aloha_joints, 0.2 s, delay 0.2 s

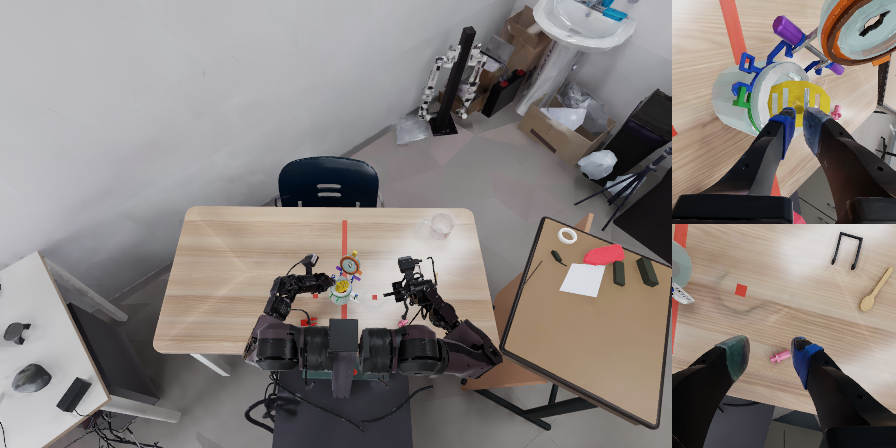R joints 3 58 -19 123 53 -24 -62, 259 -188 184, 41 10 -91, 25 -97 0, 30. L joints -15 -22 19 82 -68 -5 56, 299 40 121, 31 -72 -62, -17 -68 71, 6. Camera -195 22 1337, 51 1 -86, 2 -100 0
[-0.253, -0.380, 0.325, 1.434, -1.187, -0.084, 0.981, 0.07, 0.056, 1.014, -0.332, 2.155, 0.928, -0.421, -1.075, 0.33]

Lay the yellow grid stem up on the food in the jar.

[-0.252, -0.374, 0.318, 1.379, -1.192, -0.135, 0.959, 0.00, 0.056, 1.014, -0.332, 2.155, 0.928, -0.421, -1.075, 0.33]
